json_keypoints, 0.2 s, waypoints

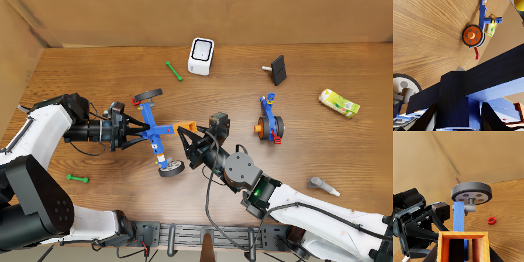R 253 64 249, 70 72 -3, 60 -60 -53, 27. L 272 190 184, 17 -86 -47, 42 -37 83, 33. Camera 42 6 748, 38 5 -92, 2 -100 -5
{"right": {"points": [169.3, -22.1, 253.1, 239.0, 77.9, 261.8, 267.0, 49.7, 237.1]}, "left": {"points": [251.6, 293.7, 241.4, 282.6, 180.1, 206.3, 260.4, 199.8, 162.6]}}

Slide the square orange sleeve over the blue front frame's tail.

{"right": {"points": [171.3, -15.8, 249.2, 247.2, 78.0, 252.3, 262.9, 62.1, 238.3]}, "left": {"points": [251.6, 293.6, 241.4, 278.2, 184.0, 197.5, 264.8, 195.8, 171.3]}}
